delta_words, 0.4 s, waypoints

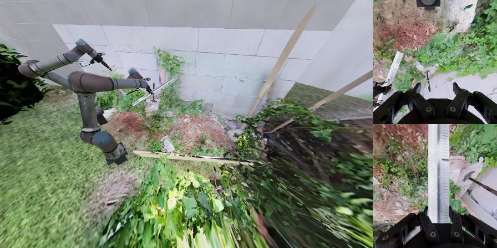R -421 670 1205, 39 89 24, -33 -11 94, 57. L -887 457 1354, 36 88 30, -65 1 76, 88. Camera 998, 0 71 70, 100 0 0

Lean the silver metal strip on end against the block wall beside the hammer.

R left 121 up 19 away 128 tipaway 7 ccw 20 tipright 15 close 39
